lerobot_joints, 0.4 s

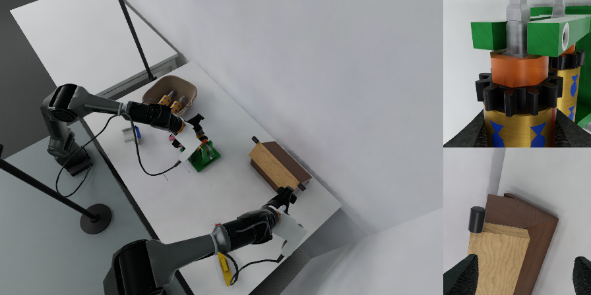R joints -15 102 -75 26 32 43, 470 -361 176, 69 8 -72, -70 -21 -69, 70. L joints -41 115 -95 20 52 39, 415 26 126, 50 0 -87, -87 -3 -50, 40. Camera 187 -437 902, 30 41 -86, 80 -60 -1
{"right_j1.pos": -14.5, "right_j2.pos": 102.0, "right_j3.pos": -75.5, "right_j4.pos": 25.7, "right_j5.pos": 32.3, "right_j6.pos": 43.2, "right_grip.pos": 74, "left_j1.pos": -41.2, "left_j2.pos": 114.5, "left_j3.pos": -95.0, "left_j4.pos": 20.3, "left_j5.pos": 52.2, "left_j6.pos": 38.9, "left_grip.pos": 42}

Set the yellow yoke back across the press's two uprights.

{"right_j1.pos": -15.8, "right_j2.pos": 85.7, "right_j3.pos": -50.0, "right_j4.pos": 16.2, "right_j5.pos": 25.0, "right_j6.pos": 24.8, "right_grip.pos": 75, "left_j1.pos": -41.2, "left_j2.pos": 114.5, "left_j3.pos": -95.0, "left_j4.pos": 20.3, "left_j5.pos": 52.2, "left_j6.pos": 38.9, "left_grip.pos": 30}
